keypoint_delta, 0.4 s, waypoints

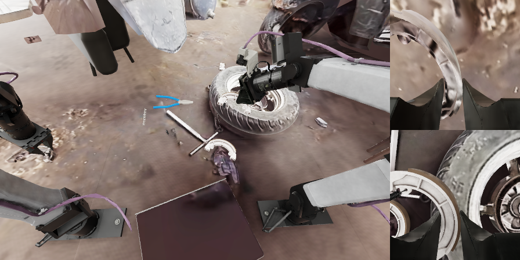R 173 389 449, -57 65 50, 63 -4 77, 24. L -504 482 276, -36 93 6, 35 8 93, 23. Camera 551, 1 79 61, 100 -2 0

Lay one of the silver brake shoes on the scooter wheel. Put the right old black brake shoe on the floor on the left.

R535479535513488530483489493 L519484491492493505504499550
